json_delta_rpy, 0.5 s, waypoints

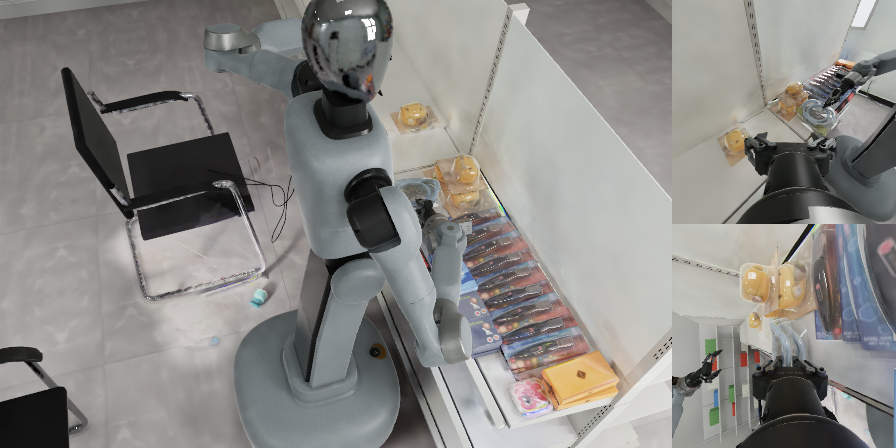R 300 196 49, 9 89 -45, -6 -45 -89, 21. L 260 503 212, 53 -52 -67, -70 -72 -1, 102. Camera -308 -945 1432, 19 62 -76, 96 -29 0

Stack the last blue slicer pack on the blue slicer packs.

{"right": {"position": {"x": -0.6, "y": -0.7, "z": -0.6}, "rotation": {"roll": 0.0, "pitch": -0.1, "yaw": 0.1}, "grip": 0.35}, "left": {"position": {"x": 0.2, "y": -0.3, "z": 0.2}}}
